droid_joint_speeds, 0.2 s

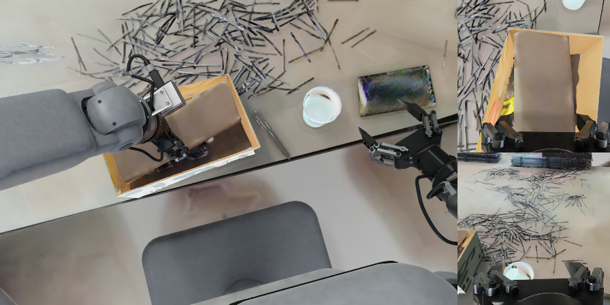R joints -123 67 69 137 30 -27 -26, 303 -308 236, 79 25 -57, 29 -96 -2, 88. L joints 132 64 -68 -109 -91 27 2, 391 49 126, 7 -26 -96, -97 -24 0, 86. Camera 152 7 1199, 16 -4 -99, -25 -97 0

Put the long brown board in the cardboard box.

[0.00, 0.00, 0.00, 0.00, 0.00, 0.00, 0.00, 0.00, 0.23, 0.08, 0.04, 0.14, 0.05, -0.09, -0.07, 0.48]
